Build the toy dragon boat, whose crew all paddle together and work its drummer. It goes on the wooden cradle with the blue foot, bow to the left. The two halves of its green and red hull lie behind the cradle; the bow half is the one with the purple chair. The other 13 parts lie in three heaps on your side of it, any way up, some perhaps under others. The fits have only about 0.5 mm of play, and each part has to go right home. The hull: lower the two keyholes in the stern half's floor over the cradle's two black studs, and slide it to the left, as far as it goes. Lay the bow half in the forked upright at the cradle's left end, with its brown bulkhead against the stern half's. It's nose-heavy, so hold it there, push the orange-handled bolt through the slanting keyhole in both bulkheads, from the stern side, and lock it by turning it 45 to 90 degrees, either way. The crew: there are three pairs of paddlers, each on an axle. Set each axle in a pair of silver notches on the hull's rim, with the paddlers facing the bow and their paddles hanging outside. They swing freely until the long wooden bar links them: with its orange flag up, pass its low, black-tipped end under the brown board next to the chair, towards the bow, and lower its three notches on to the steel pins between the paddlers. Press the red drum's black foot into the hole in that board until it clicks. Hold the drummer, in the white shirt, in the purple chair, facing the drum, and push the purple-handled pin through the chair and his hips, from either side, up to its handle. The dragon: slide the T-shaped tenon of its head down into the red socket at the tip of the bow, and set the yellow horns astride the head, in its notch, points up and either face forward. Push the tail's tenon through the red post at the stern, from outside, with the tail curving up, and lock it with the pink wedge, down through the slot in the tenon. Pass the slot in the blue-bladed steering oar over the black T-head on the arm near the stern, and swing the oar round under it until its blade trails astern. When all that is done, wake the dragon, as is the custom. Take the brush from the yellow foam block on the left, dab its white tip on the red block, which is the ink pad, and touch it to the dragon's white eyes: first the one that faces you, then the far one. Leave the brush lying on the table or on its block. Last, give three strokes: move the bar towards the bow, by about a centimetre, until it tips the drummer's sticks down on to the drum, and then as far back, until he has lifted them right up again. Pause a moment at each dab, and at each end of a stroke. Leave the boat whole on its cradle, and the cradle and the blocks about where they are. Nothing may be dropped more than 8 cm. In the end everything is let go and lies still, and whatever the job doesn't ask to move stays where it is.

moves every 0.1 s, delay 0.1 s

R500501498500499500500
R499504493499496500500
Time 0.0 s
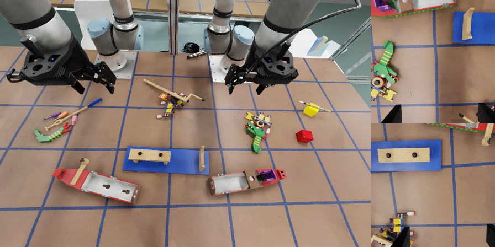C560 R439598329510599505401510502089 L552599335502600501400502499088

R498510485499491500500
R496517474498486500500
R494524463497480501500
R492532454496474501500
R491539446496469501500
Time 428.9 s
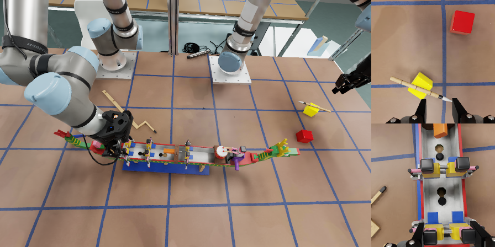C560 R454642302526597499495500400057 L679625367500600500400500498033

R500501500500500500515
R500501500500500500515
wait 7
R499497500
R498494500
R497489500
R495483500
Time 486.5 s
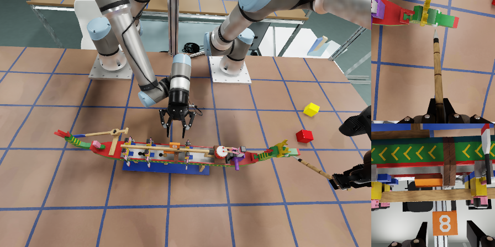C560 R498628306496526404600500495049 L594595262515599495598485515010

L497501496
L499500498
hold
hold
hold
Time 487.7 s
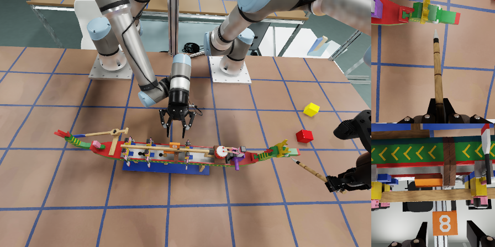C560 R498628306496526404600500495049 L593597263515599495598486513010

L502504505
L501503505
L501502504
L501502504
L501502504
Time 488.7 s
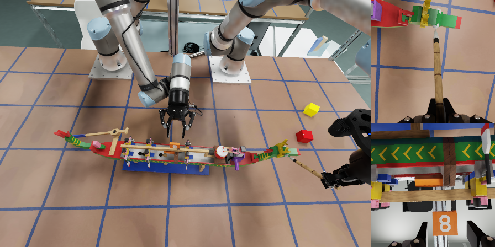C560 R498628306496526404600500495049 L594599265515599495598486514010

L500500503
L500501503
L500501503
L501501502
L501501502
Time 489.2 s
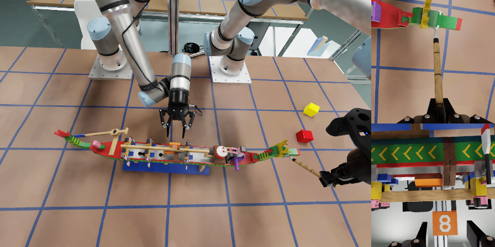C560 R498628306496526404600500495049 L594600266515599495598486514010

L501501502
L501501502
L500500502
hold
hold
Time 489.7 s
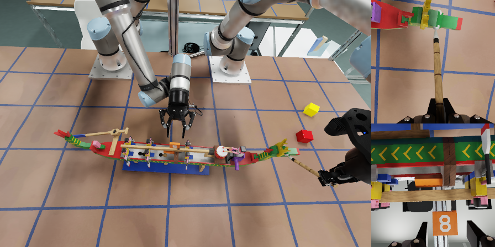C560 R498628306496526404600500495049 L594601266515599495598486514010

hold
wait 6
L500496496
L500492492
L500488488
L500487485
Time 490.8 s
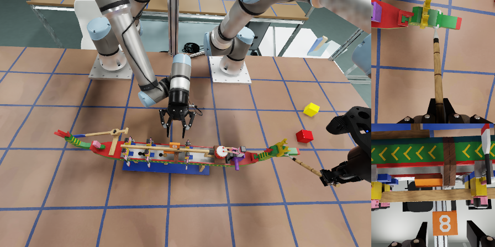C560 R498628306496526404600500495049 L594599266515599494598486514010

L500489488
L499493492
L499497495
L499499497
L499501499
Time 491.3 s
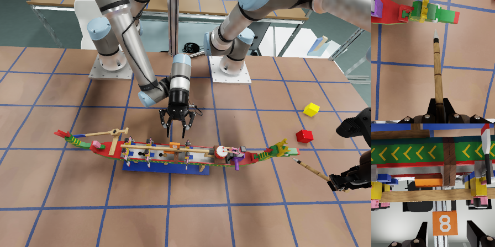C560 R498628306496526404600500495049 L594596263515599494598486514010

L499501499
L499502500
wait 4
L500494500
L500488500
L500482500
L500477500
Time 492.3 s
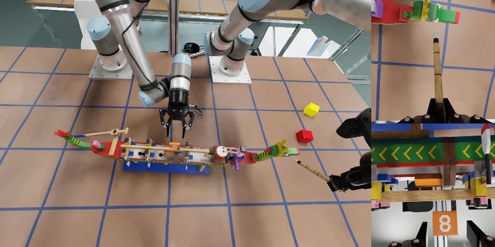C560 R498628306496526404600500495049 L594595262515599495598486514010

L501475500
L501475500
L501474500
L501476500
L501482500
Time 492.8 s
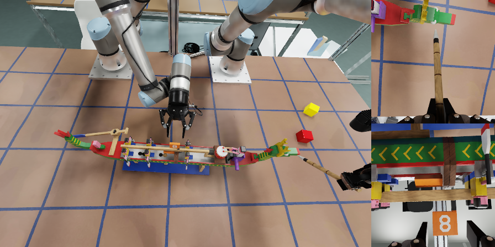C560 R498628306496526404600500495049 L594588262515599495598486514010

L501488500
L501493500
L501496500
L501498500
hold
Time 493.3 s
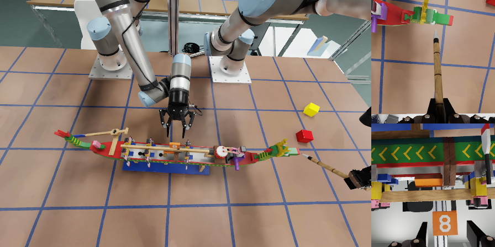C560 R498628306496526404600500495049 L594585262515599495598486514010

hold
L508505501501499500490
L530518506504495501490
L564538516508489503490
L603561531514482506490
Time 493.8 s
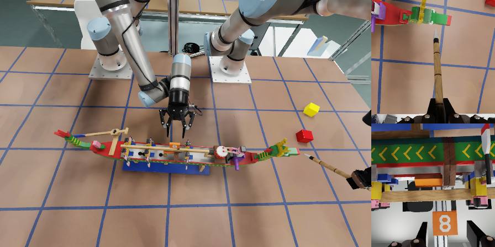C560 R498628306496526404600500495049 L598586263515599496598486516010

L591554529512484506490
L617570547516478509490
L589554539512483507490
L615571561516477510490
L588555550512482508490
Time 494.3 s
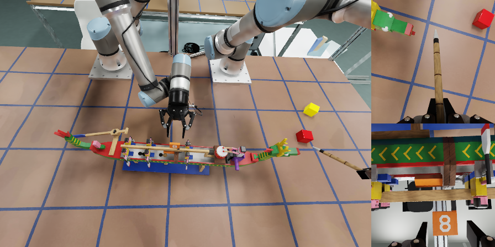C560 R498628306496526404600500495049 L629604274507599513594489533010

L614572577516475512490
L587556563512481510490
L608572592516474514490
L582556574512479511490
L597570604515473516490
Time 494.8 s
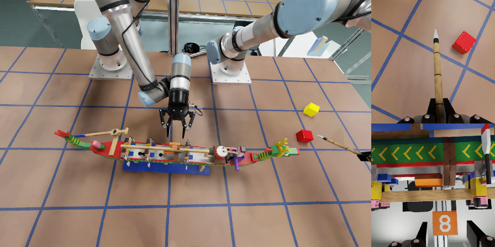C560 R498628306496526404600500495049 L657621292493596526586493550010

L572554583512478513490
L581565611514472517490
L559549587510479513490
L564558612512473517490
L546544586509480513490
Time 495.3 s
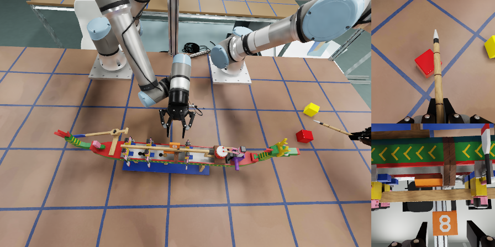C560 R498628306496526404600500495049 L684640323469589534570497571010

L547550606510475517490
L542551616509473519490
L531541594507478515490
L525539596507477516490
L517533584506480514490
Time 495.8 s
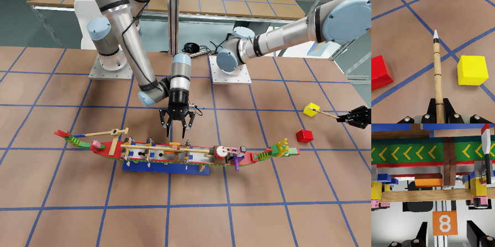C560 R498628306496526404600500495049 L696653351449580532552499585010

L512527569504483512490
L507519548503488508490
L503512529502493505490
L500506515501496503490
L499503507
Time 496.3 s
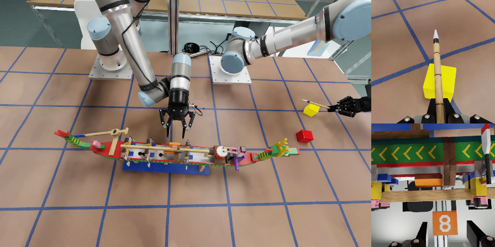C560 R498628306496526404600500495049 L700660371436572526538501592010

L499502503
L499502501
hold
hold
hold
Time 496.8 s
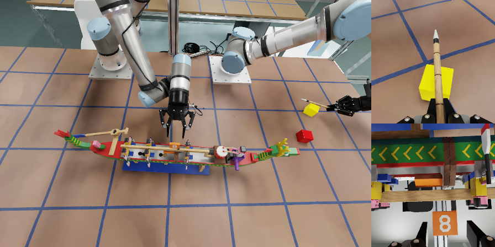C560 R498628306496526404600500495049 L700661371435571526538501593010

hold
L500501500
L500503500
L500505500
L500506500
L500506500
L500505500
L500505500
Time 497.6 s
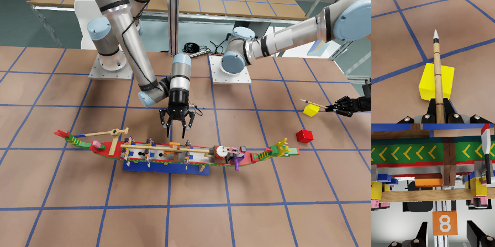C560 R498628306496526404600500495049 L700663371435571526537501593010

L500504500
L500504500
L501504499
L501504499
L501504499
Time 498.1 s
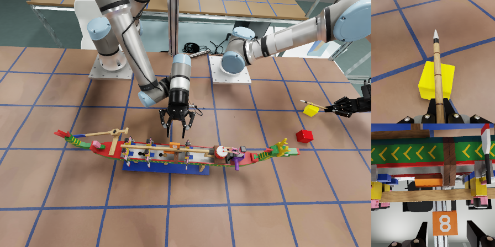C560 R498628306496526404600500495049 L700664371435571526537501593010

L501504500
L501504499
L500504500
L500504500
L500504500
